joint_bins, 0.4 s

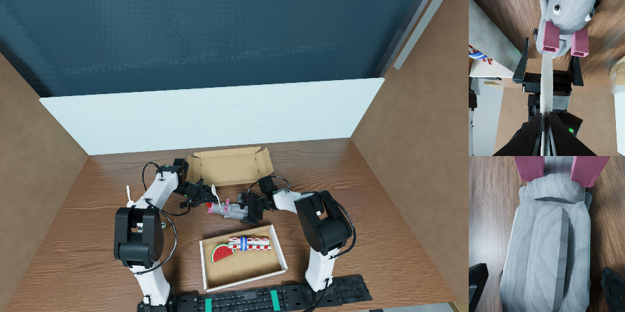R joints 17 110 55 -14 -37 -56, 333 -48 25, 12 67 -73, 98 -18 -1, 92. L joints -8 111 85 -64 54 -95, 339 72 155, -9 -80 -60, 100 -7 -7, 7. Camera -45 9 872, 65 -4 -76, -8 -100 -2

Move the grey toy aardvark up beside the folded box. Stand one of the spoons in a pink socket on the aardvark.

128 117 136 113 128 128 254 128 128 128 128 128 128 0
